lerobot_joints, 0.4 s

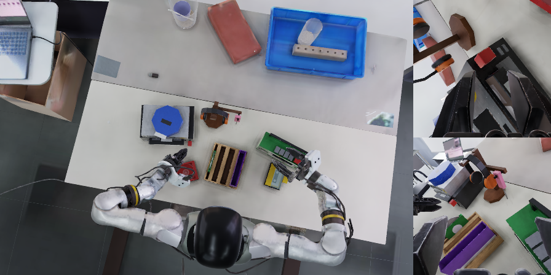R joints -59 -110 84 -12 110 -2 52, 267 -181 183, 51 81 -30, 65 -59 -49, 77. L joints -58 100 -95 -50 31 26 -5, 247 145 80, 69 -37 -63, -37 56 -74, 26. Camera 106 41 1333, 16 2 -99, 14 -99 0
{"right_j1.pos": -59.2, "right_j2.pos": -109.5, "right_j3.pos": 84.1, "right_j4.pos": -11.5, "right_j5.pos": 109.6, "right_j6.pos": -2.4, "right_j7.pos": 51.9, "right_grip.pos": 95, "left_j1.pos": -57.7, "left_j2.pos": 100.1, "left_j3.pos": -95.0, "left_j4.pos": -49.7, "left_j5.pos": 30.9, "left_j6.pos": 25.7, "left_j7.pos": -5.1, "left_grip.pos": 33}

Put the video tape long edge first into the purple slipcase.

{"right_j1.pos": -59.2, "right_j2.pos": -109.5, "right_j3.pos": 84.1, "right_j4.pos": -11.5, "right_j5.pos": 109.6, "right_j6.pos": -2.4, "right_j7.pos": 51.9, "right_grip.pos": 97, "left_j1.pos": -43.7, "left_j2.pos": 95.7, "left_j3.pos": -100.7, "left_j4.pos": -51.0, "left_j5.pos": 25.1, "left_j6.pos": 47.9, "left_j7.pos": 24.8, "left_grip.pos": 34}
